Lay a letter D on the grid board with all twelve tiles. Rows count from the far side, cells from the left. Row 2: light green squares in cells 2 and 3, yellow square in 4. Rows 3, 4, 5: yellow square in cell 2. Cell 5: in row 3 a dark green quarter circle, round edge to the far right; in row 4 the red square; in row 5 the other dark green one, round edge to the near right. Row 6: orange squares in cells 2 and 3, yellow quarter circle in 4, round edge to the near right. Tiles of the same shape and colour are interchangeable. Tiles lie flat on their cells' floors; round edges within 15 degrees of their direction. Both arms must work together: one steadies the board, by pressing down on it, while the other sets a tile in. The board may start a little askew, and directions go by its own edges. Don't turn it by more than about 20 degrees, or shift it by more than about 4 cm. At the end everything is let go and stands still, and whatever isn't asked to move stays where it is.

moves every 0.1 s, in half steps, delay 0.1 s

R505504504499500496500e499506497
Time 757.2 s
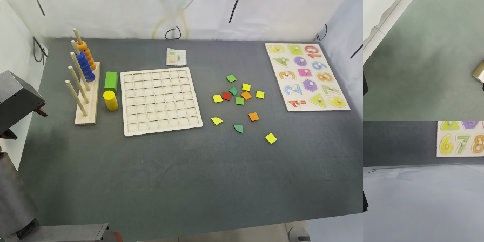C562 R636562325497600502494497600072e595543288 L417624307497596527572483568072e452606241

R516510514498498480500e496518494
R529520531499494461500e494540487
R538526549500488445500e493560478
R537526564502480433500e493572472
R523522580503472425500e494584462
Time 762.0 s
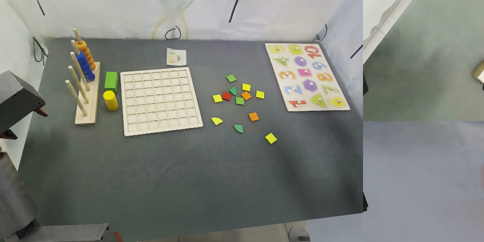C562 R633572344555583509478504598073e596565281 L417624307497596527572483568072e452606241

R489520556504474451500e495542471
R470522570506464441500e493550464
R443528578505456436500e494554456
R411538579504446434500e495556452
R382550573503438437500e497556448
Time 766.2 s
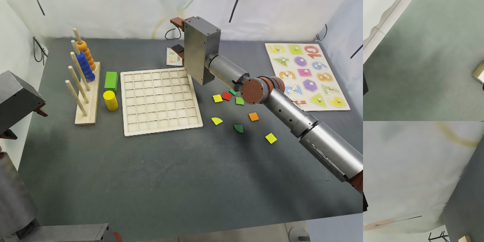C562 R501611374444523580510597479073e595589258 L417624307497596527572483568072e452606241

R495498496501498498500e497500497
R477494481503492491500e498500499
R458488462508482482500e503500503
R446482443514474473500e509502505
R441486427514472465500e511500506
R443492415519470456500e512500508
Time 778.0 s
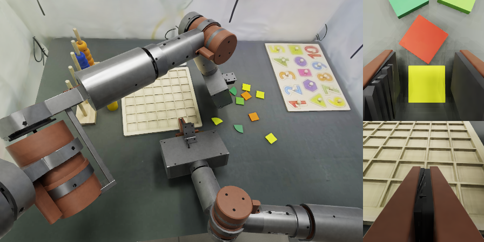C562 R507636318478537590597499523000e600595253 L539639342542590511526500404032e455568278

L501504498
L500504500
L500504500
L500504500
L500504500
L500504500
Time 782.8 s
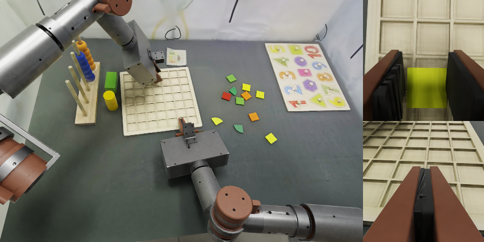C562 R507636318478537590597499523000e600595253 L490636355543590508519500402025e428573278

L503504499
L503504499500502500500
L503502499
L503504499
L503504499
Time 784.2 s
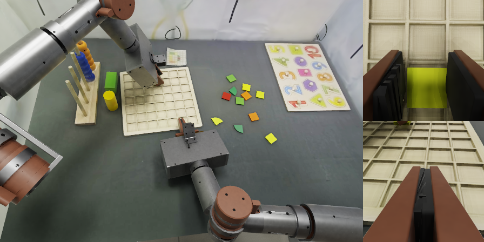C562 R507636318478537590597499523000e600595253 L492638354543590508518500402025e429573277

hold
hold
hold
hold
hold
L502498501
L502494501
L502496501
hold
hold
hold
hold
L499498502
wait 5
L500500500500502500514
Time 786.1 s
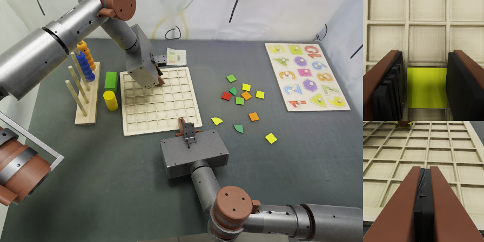C562 R507636318478537590597499523000e600595253 L492638354543590508518500402025e430573278

L500500500500502500506
hold
hold
hold
hold
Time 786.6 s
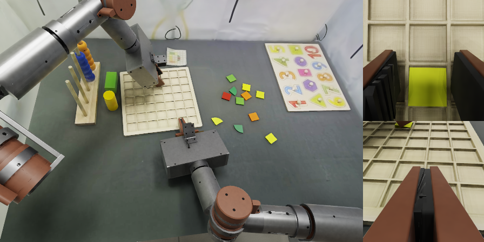C562 R507636318478537590597499523000e600595253 L492638354543590507517500401031e429572278

hold
L500468500
L500434500
L502424501
L499426502
L501458503
L501490503
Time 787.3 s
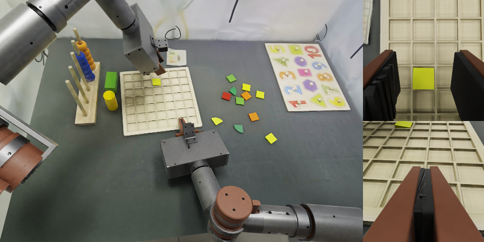C562 R507636318478537590597499523000e600595253 L493621354544590508516501401031e428569280

hold
hold
L504504499499498502500e504500499
L517512493499496504500e511504499
L532520486498492506500e520510496
L551530480495490507500e532514494
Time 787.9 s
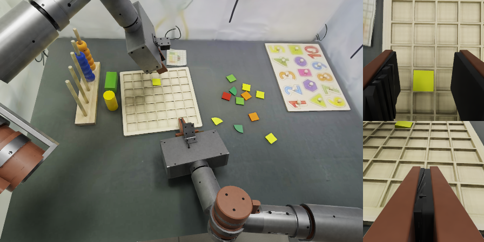C562 R507636318478537590597499523000e600595253 L495624353541591508521499402031e431569280

L569536473497488508500e541514493
L579536466499486508500e544520490
L592538460500486506500e553520487
L603534453502484505500e558520484
L614530444503482503500e562520481
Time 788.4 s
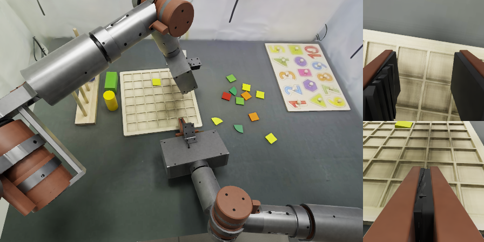C562 R507636318478537590597499523000e600595253 L518633344533594513536501407031e443573277

L620522440504484499500e565518478
L622514436505486498500e564516475
L623508431506486494500e564514475
L622498428506488489500e558514473
L615492425506490489500e556510473
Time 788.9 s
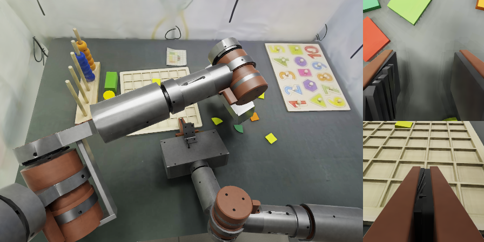C562 R507636318478537590597499523000e600595253 L551636327534591523550503414031e459578271

L602488432504490489500e549506475
L590486436502494488500e541504478
L573484447502496488500e534504480
L554486459503496492500e524504485
L530492474501498496500e515500493
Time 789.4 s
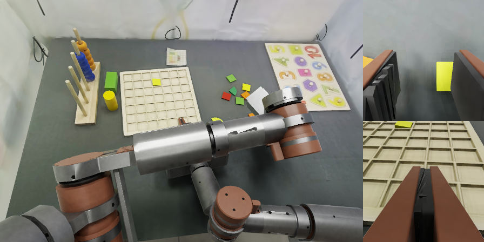C562 R507636318478537590597499523000e600595253 L573633312541586529557500418031e469579265

L512496489e503502497
hold
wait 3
L500514500e499506497
L499538497500502500500e496514492
L497544497e497514490
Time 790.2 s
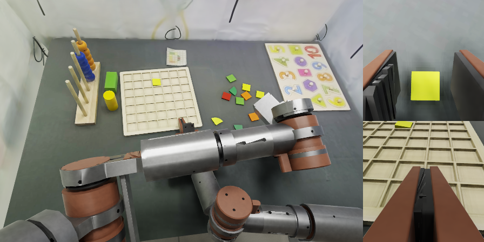C562 R507636318478537590597499523000e600595253 L575635310543586528556499417031e471580264

L499522497e499508496
hold
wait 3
L499502502
L499504502
Le510520478
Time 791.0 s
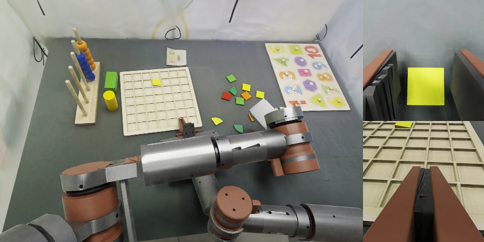C562 R507636318478537590597499523000e600595253 L575638310543586528556499417031e471582262

L498504499e512524472
L501506496
L501504498
L500502500
L500504500
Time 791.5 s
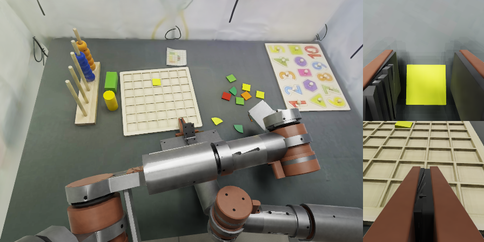C562 R507636318478537590597499523000e600595253 L575640310543586528555500417031e472585259

L500504500e507512486
L500500500
L500500500
hold
hold
L500500500502500501489
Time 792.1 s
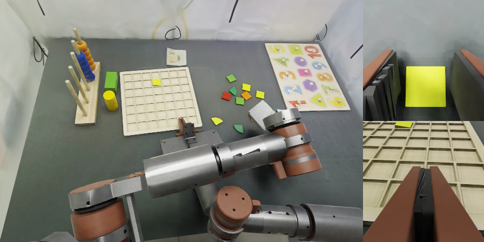C562 R507636318478537590597499523000e600595253 L575640310543586528555500417031e473586258

L500500500502500501489
L500500500500500500495
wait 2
L499482502500500500506
L500464500
L482448504500484500500
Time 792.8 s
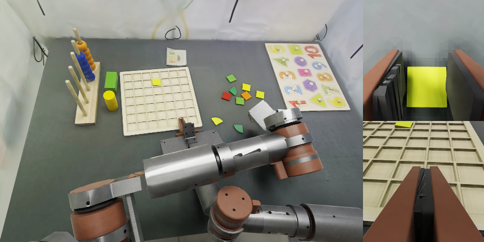C562 R507636318478537590597499523000e600595253 L574637310542586528555501416025e473586258

L460438512500468500500
L458434511501466498500
L456436512500464500500
L458436511500466500500
L456436510502466501500
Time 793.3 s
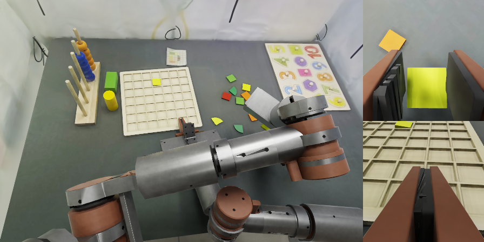C562 R507636318478537590597499523000e600595253 L562620313530587540579501439025e472585259

L479462505503482499500
L497492501e495494509
Le495494509
hold
hold
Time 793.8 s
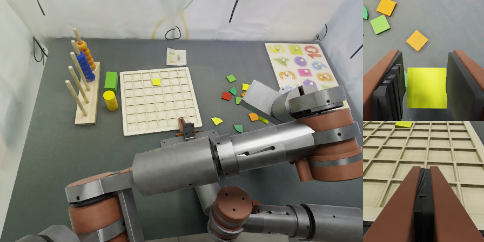C562 R507636318478537590597499523000e600595253 L559615314527586543584501446025e470586260

hold
L468514514498490499500e481512500
L382550548494466498500e431544497
L278584578492440497500e373574488
L197598581494424500500e330586473
L174580563499424502500e319572461
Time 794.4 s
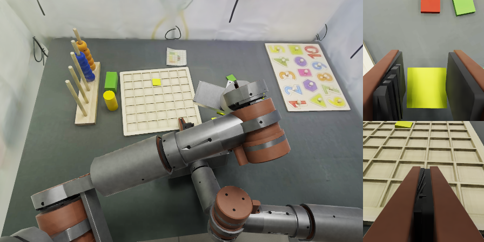C562 R507636318478537590597499523000e600595253 L518629328511587548599497483025e452595257

L213550534505436504500e342548456
L314524512506460506500e399524467
L427510502503486503500e462508487
L487502500
hold
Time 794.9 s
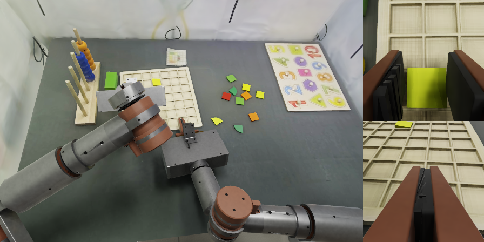C562 R507636318478537590597499523000e600595253 L475636332492586551599500516025e426604251

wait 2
L503502499
L504502499500498500500
L504502501
L504502501
L504502499
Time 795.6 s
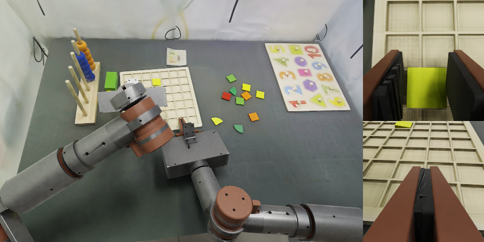C562 R507636318478537590597499523000e600595253 L476636332492586551599500516025e427604250

L504502499
L504502499500498500500
L502502501
L504502501
L504502499
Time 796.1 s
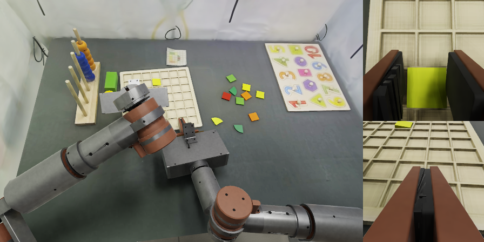C562 R507636318478537590597499523000e600595253 L477637332491586551598500517025e428604250

L503502499
hold
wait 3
L502502501
L504502499
L504502499
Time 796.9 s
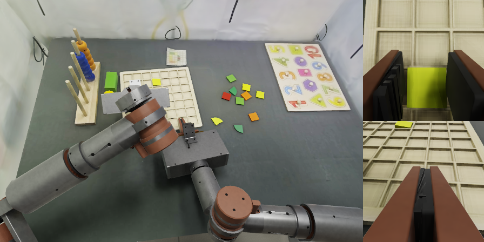C562 R507636318478537590597499523000e600595253 L478637332491586551598500517025e428604250

L504502499
L504502499
hold
hold
hold
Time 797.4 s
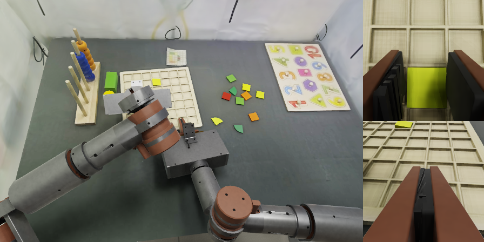C562 R507636318478537590597499523000e600595253 L478637332491586551598500517025e429604250

hold
L500502500
L502502501
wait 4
L500500500500498500514
L499500502500498500506
hold
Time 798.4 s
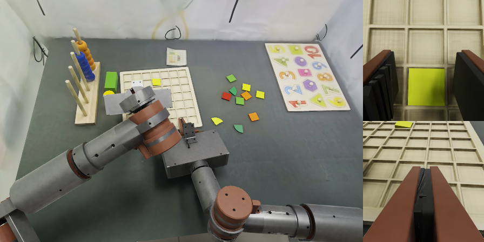C562 R507636318478537590597499523000e600595253 L479638332491586551598500518033e429604250

hold
hold
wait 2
L500466500
L500430500
L503452503
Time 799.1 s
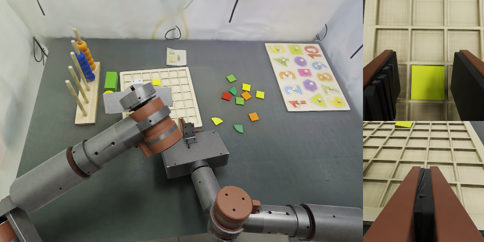C562 R507636318478537590597499523000e600595253 L479631332490586550598500518031e430603252

L504488501
hold
hold
L507502511e503492510
L524508540499504502500e511476529
L540512569e522458548
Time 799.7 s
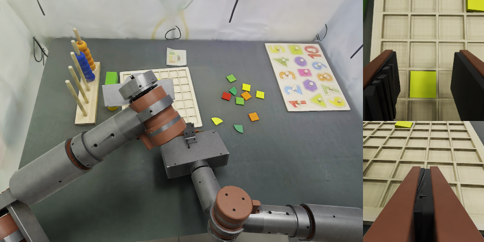C562 R507636318478537590597499523000e600595253 L481631336491586550599500517031e432599257

L542510586e528444560
L535508588e527438558
L523502576e522444548
L510498550e515464531
L502498518e505486510
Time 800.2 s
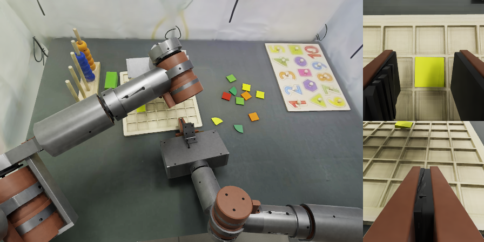C562 R507636318478537590597499523000e600595253 L489633356491586551599500517031e437587268

L501496503
hold
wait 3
L499506502e499502497
L499518502e501504496
L499518502e501504496
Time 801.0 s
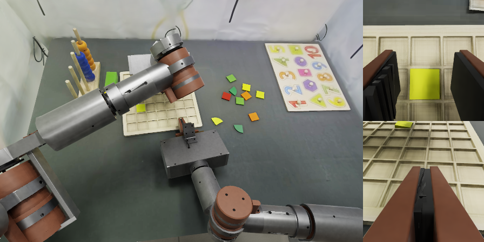C562 R507636318478537590597499523000e600595253 L489634356491586551599500516031e438586269

L500508500e501502498
hold
hold
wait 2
L498500499500500500469
L500500500500500500469
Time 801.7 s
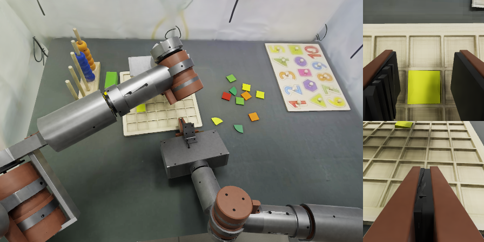C562 R507636318478537590597499523000e600595253 L489635356491586551599500517010e438586269

L499500502500500500490
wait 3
L500502500
L500504500
L500506500
L500506500
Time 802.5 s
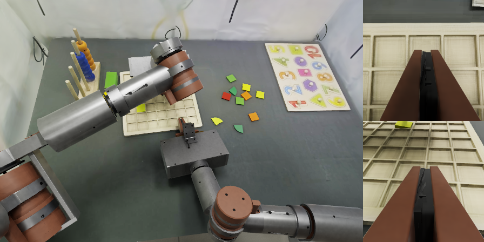C562 R507636318478537590597499523000e600595253 L489636357491586551599500516000e438586269

hold
L500504500
L500506500
L500504500
L500504500
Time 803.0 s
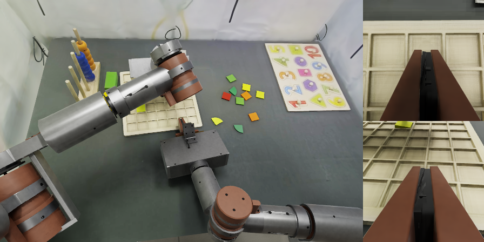C562 R507636318478537590597499523000e600595253 L489637357491586551599500516000e438587269

L500504500
L498504499
L500504500
L500504500
L500504500
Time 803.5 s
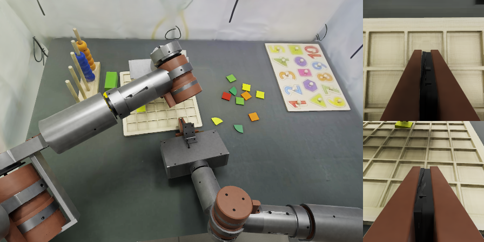C562 R507636318478537590597499523000e600595253 L489638356491586551599500516000e438587268

L500504500
L500506500
L500500500
L500500500
hold
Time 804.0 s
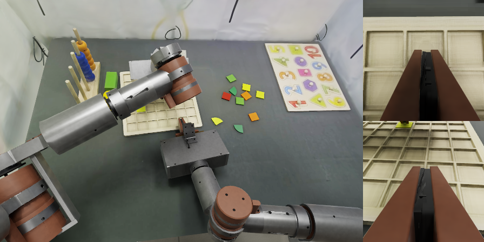C562 R507636318478537590597499523000e600595253 L489638357491586551599500516000e439587268

hold
L502502501
L504502499
L504502499
L504502501
L502486501
L503470499
L499456502500500500531
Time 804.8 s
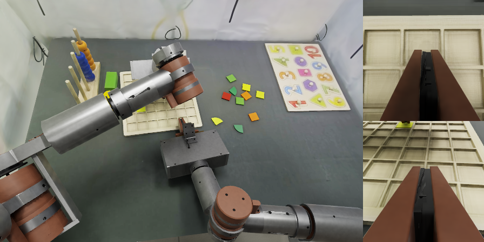C562 R507636318478537590597499523000e600595253 L490636356491586550599501517000e439586269

L495444502500500500531
L497466501500500500514
L499492502
hold
hold
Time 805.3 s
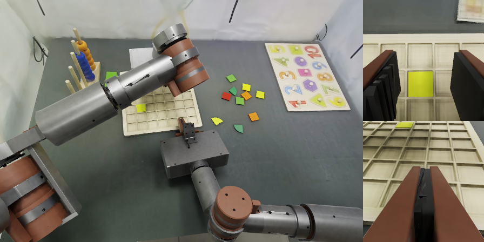C562 R507636318478537590597499523000e600595253 L490628356491586551599500516031e443583271

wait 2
L533508497500508500500e515500499
L618522488498530499500e558492499
L703530471496550499500e605480496
L737522451499556497500e627468489
L714510443503552499500e615466485
L643500459503534499500e577474486
